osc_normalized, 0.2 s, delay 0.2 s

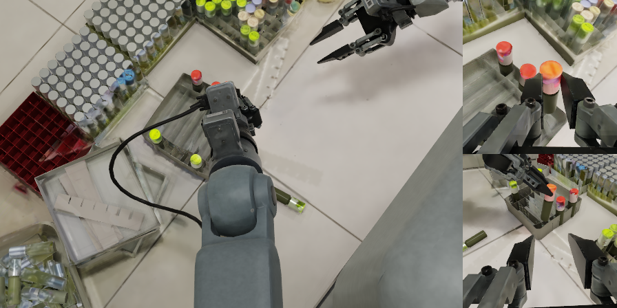R 283 -236 170, 46 72 -52, 85 -53 0, 34. L 369 -107 115, 51 -58 -63, -63 -75 19, 16. Camera 131 192 1108, 16 -21 -96, -79 -62 0

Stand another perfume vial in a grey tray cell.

[0.000, 0.000, 0.000, 0.000, 0.000, 0.000, 0.32, 0.002, -0.008, -0.026, 0.000, 0.000, 0.000, 1.00]
